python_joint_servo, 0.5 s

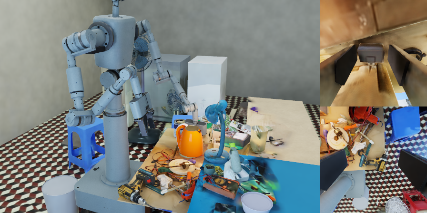R joints 114 -71 -80 -118 23 124 3, 383 -407 393, 25 2 -97, -2 -100 -3, 88. L joints -116 -93 143 -46 -6 69 50, 478 276 19, 2 21 -98, -99 14 1, 53. Camera 913 -1675 1017, -32 88 -34, 94 34 0
right.servo_j([1.997, -1.240, -1.397, -2.059, 0.403, 2.158, 0.052])
right.gripper.move(0.088)
left.servo_j([-2.019, -1.618, 2.504, -0.801, -0.104, 1.208, 0.872])
left.gripper.move(0.053)

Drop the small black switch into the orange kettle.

right.servo_j([2.000, -1.237, -1.393, -2.057, 0.405, 2.160, 0.049])
left.servo_j([-2.019, -1.619, 2.503, -0.797, -0.104, 1.204, 0.873])
left.gripper.move(0.045)
